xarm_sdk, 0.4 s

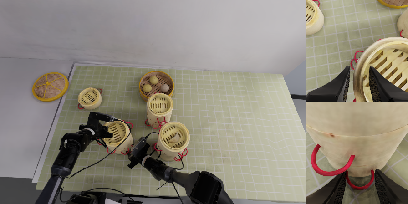R 252 136 28, 47 67 -57, 82 -57 0, 41. L 310 255 193, 52 -10 -85, -20 -98 -1, 27. Camera 76 19 926, 46 2 -89, 7 -100 1
right.set_servo_cartesian([252.3, 136.1, 27.8, -179.9, -55.0, 55.0])
right.set_gripper_position(356)
left.set_servo_cartesian([310.0, 255.0, 192.9, -179.6, -32.0, -11.9])
left.set_gripper_position(238)

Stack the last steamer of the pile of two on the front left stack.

right.set_gripper_position(0)
left.set_servo_cartesian([309.2, 255.1, 212.3, -179.1, -35.5, -12.1])
left.set_gripper_position(241)
